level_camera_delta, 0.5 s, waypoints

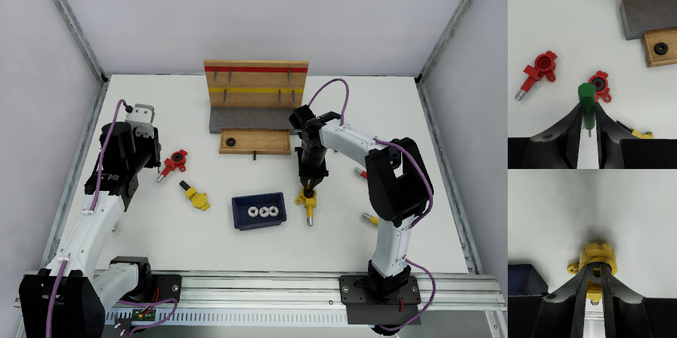R 157 901 460, -2 100 4, 100 2 1, 13. L -260 763 506, 13 47 87, 99 1 -16, 15. Camera 938, 0 87 50, 100 0 0

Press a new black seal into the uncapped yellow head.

R504484492495501497499 L500500500500500500485
